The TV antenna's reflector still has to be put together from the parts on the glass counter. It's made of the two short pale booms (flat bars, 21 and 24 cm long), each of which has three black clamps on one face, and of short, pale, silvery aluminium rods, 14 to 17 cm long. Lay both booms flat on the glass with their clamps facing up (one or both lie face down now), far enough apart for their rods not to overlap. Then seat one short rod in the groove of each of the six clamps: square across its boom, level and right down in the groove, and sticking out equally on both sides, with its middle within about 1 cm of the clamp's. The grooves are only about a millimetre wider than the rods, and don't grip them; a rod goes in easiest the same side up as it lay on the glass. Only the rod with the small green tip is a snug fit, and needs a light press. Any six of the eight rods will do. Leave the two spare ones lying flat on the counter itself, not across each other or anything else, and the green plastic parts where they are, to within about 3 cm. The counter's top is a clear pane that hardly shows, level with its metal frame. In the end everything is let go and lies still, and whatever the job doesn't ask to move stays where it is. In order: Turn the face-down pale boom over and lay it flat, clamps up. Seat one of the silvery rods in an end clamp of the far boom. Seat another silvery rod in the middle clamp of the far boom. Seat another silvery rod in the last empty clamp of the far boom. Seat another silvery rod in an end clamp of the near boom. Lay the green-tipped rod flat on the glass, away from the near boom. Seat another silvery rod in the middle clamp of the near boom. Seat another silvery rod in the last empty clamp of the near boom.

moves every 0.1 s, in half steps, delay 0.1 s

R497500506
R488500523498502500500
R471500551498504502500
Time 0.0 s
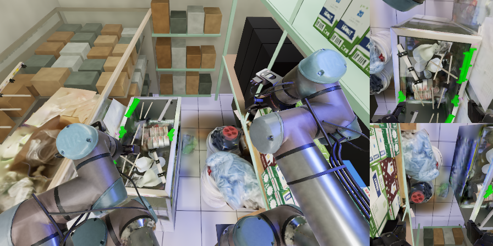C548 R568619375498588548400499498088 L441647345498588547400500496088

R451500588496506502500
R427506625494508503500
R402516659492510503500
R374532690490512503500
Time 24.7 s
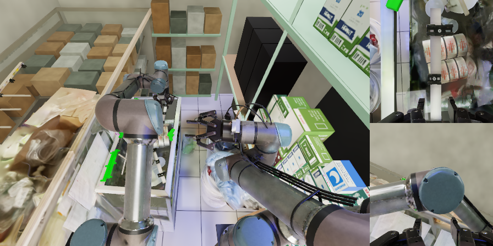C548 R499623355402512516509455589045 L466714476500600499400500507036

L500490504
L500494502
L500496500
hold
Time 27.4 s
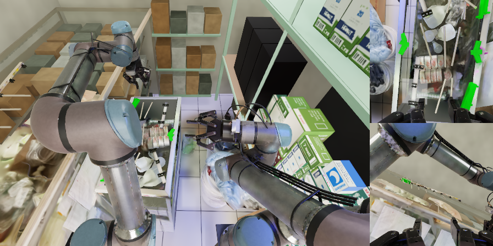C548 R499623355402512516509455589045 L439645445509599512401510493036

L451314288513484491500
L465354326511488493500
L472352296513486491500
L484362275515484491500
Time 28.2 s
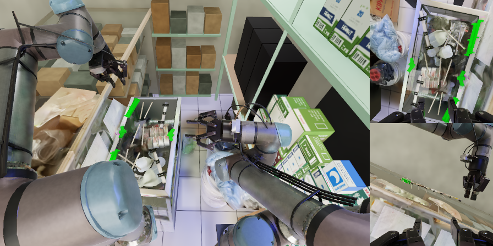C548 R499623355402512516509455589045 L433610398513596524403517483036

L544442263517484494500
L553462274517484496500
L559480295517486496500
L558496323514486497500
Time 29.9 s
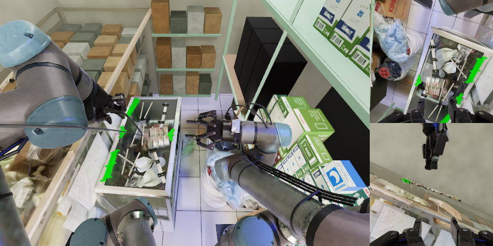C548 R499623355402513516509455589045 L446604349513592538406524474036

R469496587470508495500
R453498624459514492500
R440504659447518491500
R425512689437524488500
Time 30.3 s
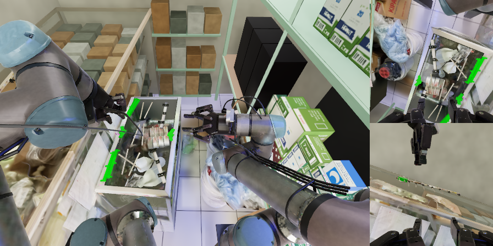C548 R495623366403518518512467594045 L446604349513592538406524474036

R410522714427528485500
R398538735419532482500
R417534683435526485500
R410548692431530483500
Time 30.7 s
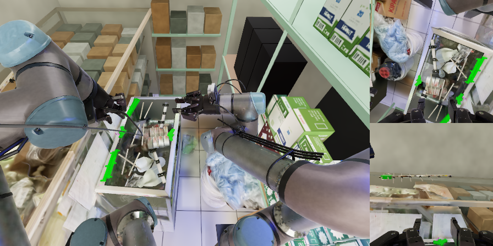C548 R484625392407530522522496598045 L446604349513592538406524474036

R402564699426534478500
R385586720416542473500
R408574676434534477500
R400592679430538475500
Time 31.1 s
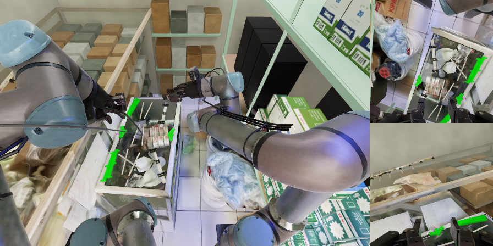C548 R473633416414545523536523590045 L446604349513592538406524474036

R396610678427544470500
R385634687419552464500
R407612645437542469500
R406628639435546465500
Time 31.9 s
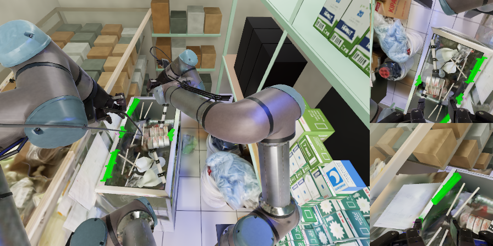C548 R449664454440579517575548545045 L446604349513592538406524474036

R421688586446562442500
R433684568451560443500
R445674549459558444500
R458662534465554444500
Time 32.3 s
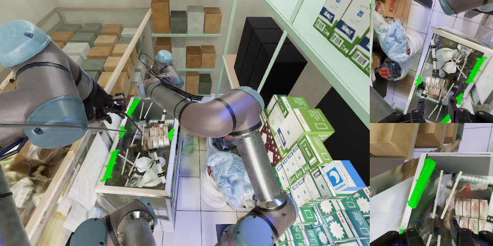C548 R439686464464593509593534513045 L446604349513592538406524474036

R468646521473548447500
R477630512479542452500
R483612504484536456500
R490592499490530463500
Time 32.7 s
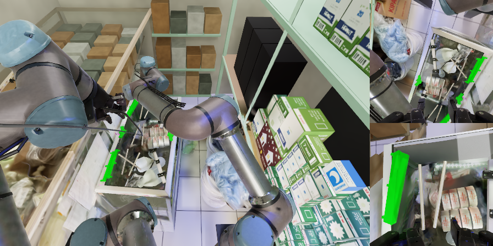C548 R436704467487599502599514491045 L446604349513592538406524474036

R494572497493524471500
R496552496496516479500
R498532498497510486500
R498518498499506492500
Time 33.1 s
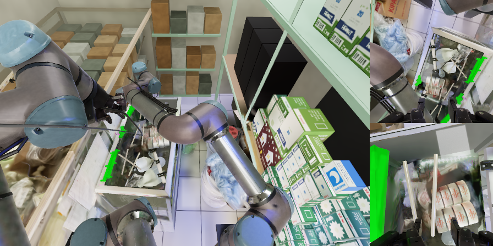C548 R435712466498600500598502482045 L446604349513592538406524474036

R498510500
R498504500
hold
hold
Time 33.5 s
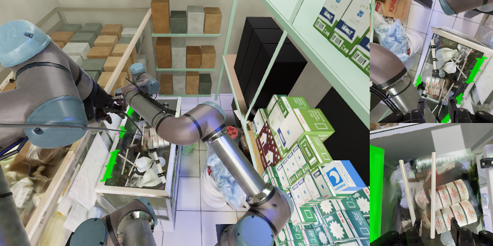C548 R435713466500600500598500481045 L446604349513592538406524474036

hold
hold
hold
hold
R500510500500500500481
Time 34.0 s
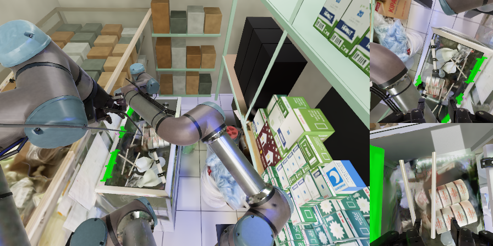C548 R435713466500600500598500480045 L446604349513592538406524474036

R500522502500500500481
R498532502500500500481
R498542502
R498534502
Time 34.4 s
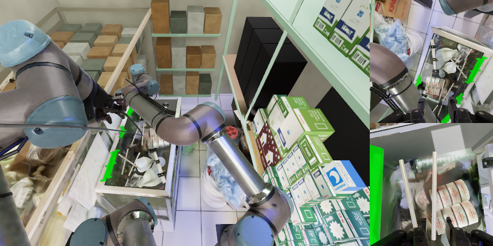C548 R435715467500600500598500480026 L446604349513592538406524474036

R498534502
R498532502
R498532502
R500524500
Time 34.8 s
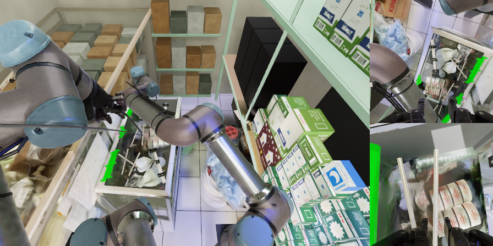C548 R434719467500600500598500481026 L446604349513592538406524474036

R500518500
R500510500
R500506500
R500504500
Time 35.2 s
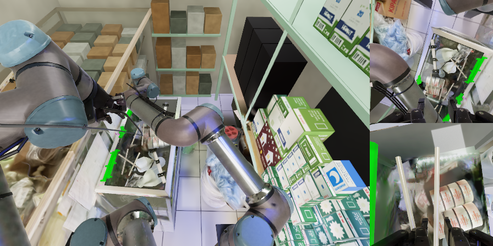C548 R434721467500600500598500481026 L446604349513592538406524474036

hold
hold
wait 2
R500500500500500500492
R500500498500500500492
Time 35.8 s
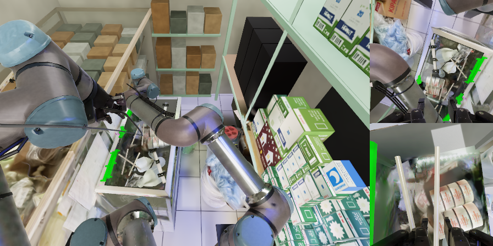C548 R434721467500600500598500481026 L446604349513592538406524474036

R500500498500500500492
hold
hold
hold
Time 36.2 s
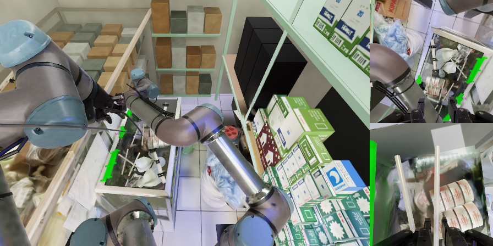C548 R434722467500600500598500481018 L446604349513592538406524474036

hold
R500496502
hold
hold
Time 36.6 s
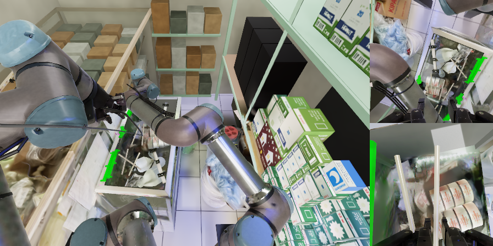C548 R434722467500600500598500481018 L446604349513592538406524474036

hold
R500498502500500500482
R500500500500500500482
R502500500500500500482
hold
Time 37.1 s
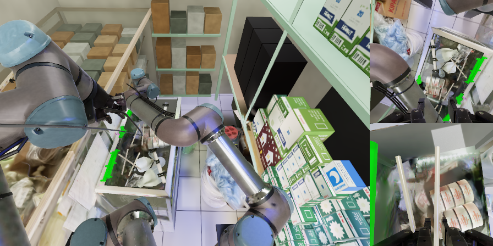C548 R434721467500600500598500481005 L446604349513592538406524474036

R502502500500500500495
R502502500500500500495
R502502500500500500495
hold
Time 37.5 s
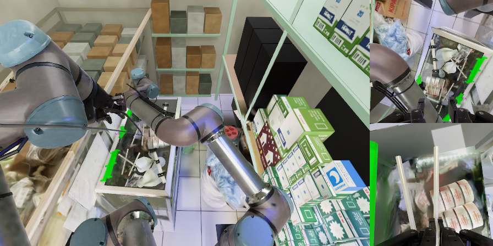C548 R434721467500600500598500481006 L446604349513592538406524474036

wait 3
R500492498
R500480498
R500470498
R498460500
R498450502
R498448502
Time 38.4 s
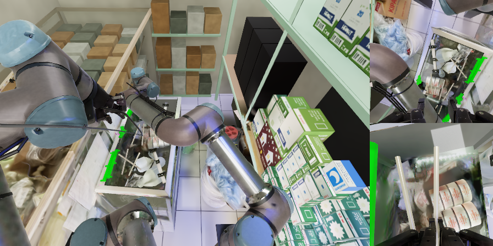C548 R435718467500600500598500481006 L446604349513592538406524474036

R498460502
R498470502
R498480502
R498486502
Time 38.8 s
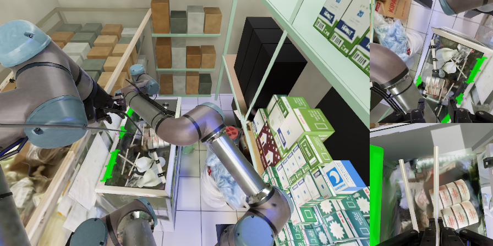C548 R435715467500600500598499481006 L446604349513592538406524474036

R498490502
R498492502
R498496502
hold
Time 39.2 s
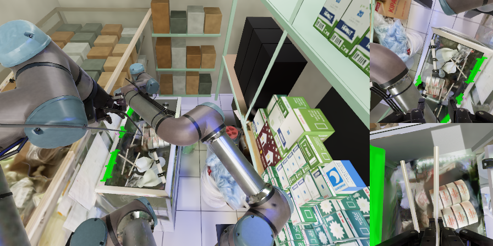C548 R434713467500600500598500481006 L446604349513592538406524474036

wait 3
R500504498
R500504498
R500504498
R500504498
hold
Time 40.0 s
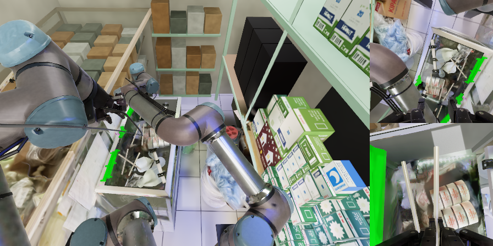C548 R434713467500600500598500481006 L446604349513592538406524474036

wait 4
R500498500
R504498502500494500495
R508498505500488500495
R515498510500480500495
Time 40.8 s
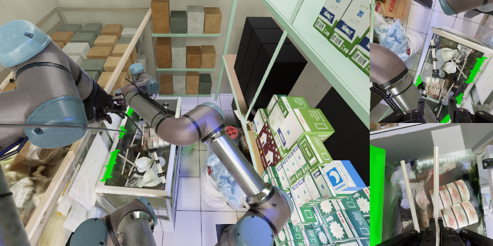C548 R434714467500600500598500482006 L446604349513592538406524474036

R523498514500474500495
R530498519500466500495
R536500522498458500495
R542500524498452500495
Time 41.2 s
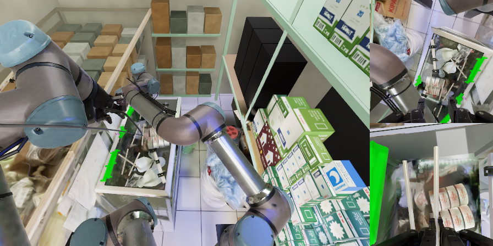C548 R437714468500600500600500494006 L446604349513592538406524474036

R548500527498446500495
R553502530500440500495
R557504530500436500495
R561506532500430500495
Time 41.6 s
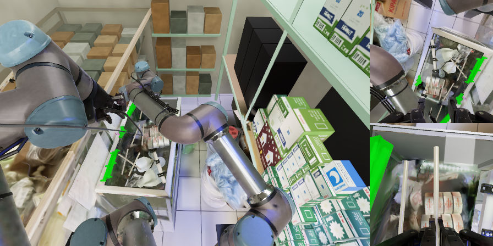C548 R442713472500600500599500517006 L446604349513592538406524474036

R563502532500428500495
R567500535500424502495
R569500535500422500495
R569500535500422500495
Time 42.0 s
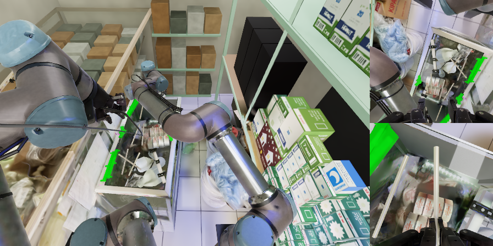C548 R450714475500600500589500546006 L446604349513592538406524474036

R571500533500420500495
R571500533500422500495
R571500531500422500495
R569500531500424500495
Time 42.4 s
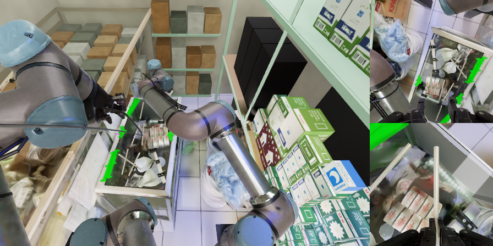C548 R458714479501600500569500573006 L446604349513592538406524474036

R567500529500426500495
R563500529500428502495
R562500526500432502495
R558500524500436502495
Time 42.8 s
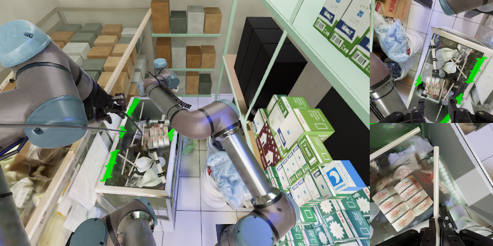C548 R466714483500600500543500590006 L446604349513592538406524474036

R554500522500442500495
R548500519500448500495
R543500516500454500495
R537498514500462500495
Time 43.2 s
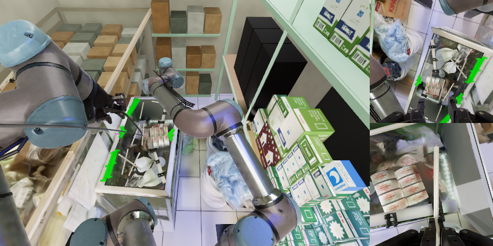C548 R472714485500600500520500598006 L446604349513592538406524474036

R531498511500470500495
R523498508500478500495
R516498506500486500495
R510500503500492500495
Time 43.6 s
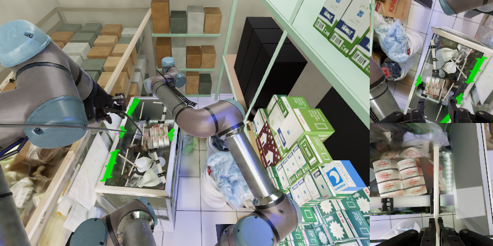C548 R475714486500600500508500600006 L446604349513592538406524474036

R506500503
R504500502
R504500502
hold
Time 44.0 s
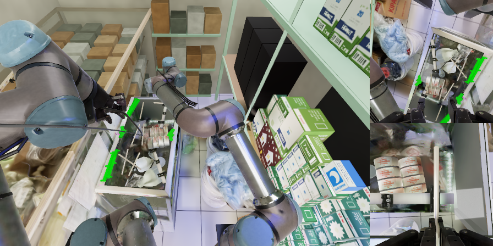C548 R475714486500600500506500600006 L446604349513592538406524474036

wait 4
R500504498
R500506496
R500508496
R500508496
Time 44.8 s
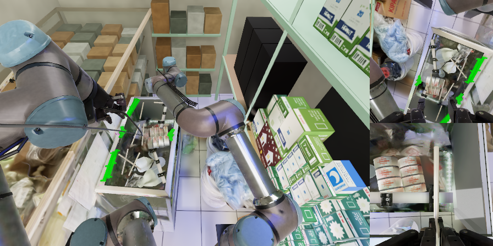C548 R476715487500600500507500600006 L446604349513592538406524474036

R500506496
hold
R500502498
R500502498
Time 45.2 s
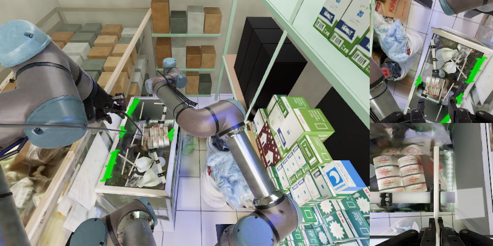C548 R476716486500600500507500600006 L446604349513592538406524474036

R500504500
hold
R498504500
R498506500
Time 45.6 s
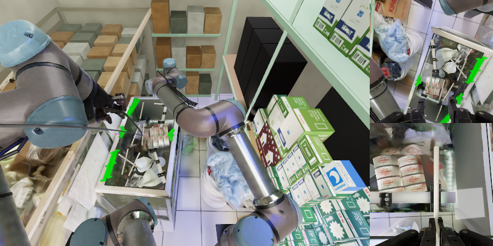C548 R476716486500600500507500600006 L446604349513592538406524474036

R500508500
R500508498
R500508498
R500506498
R500504498
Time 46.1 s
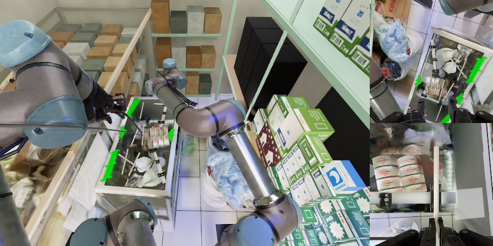C548 R476717486500600500507500600006 L446604349513592538406524474036

hold
hold
hold
hold
hold
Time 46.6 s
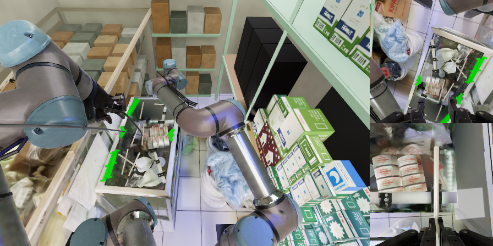C548 R476717486500600500507500600006 L446604349513592538406524474036

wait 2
R498500502
R498502502
R498504502
R498506502
R500508500
R500508500
R500506500500500500531
R500506500500500500531
R500502500500500500531
R500498500500500500531
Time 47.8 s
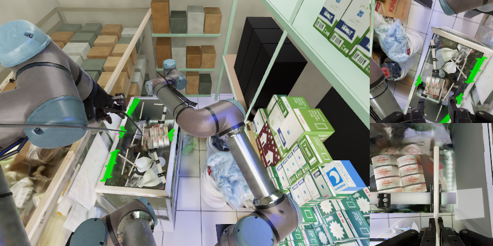C548 R476718486500600500507500600020 L446604349513592538406524474036

R502488498500500500516
R504476498
R506466499
R508454499
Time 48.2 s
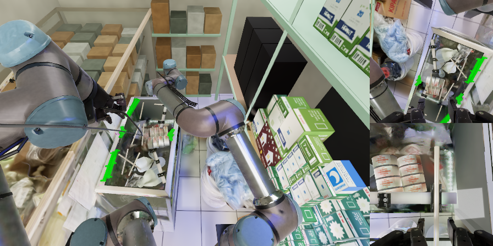C548 R476717486500600500507500600036 L446604349513592538406524474036

R506460501
R506468503
R504478502
R504486502
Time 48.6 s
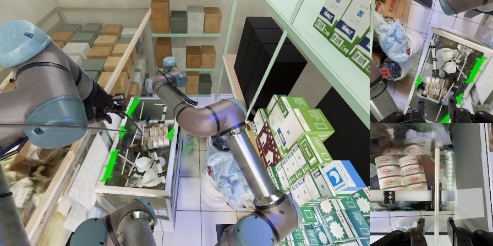C548 R476713486500600500506500600036 L446604349513592538406524474036

R502490502
R502492502
R502494502
hold
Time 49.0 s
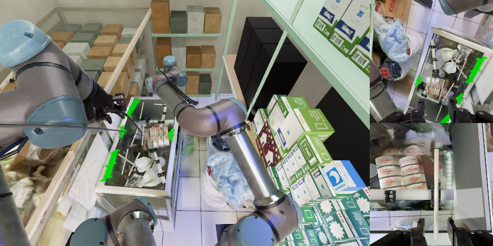C548 R477712486500600500507500600036 L446604349513592538406524474036

hold
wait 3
R494504497498498500500
R481504488498488500500
R460504474498474500500
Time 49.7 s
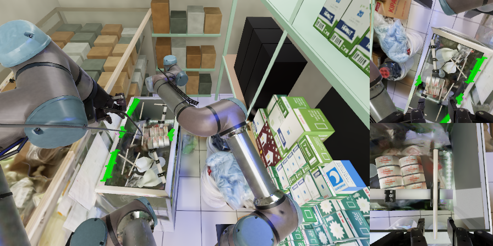C548 R477711486500600500506500600036 L446604349513592538406524474036

R436508457498458500500
R412508437500440500500
R391504423500426500500
R375504405500412500500
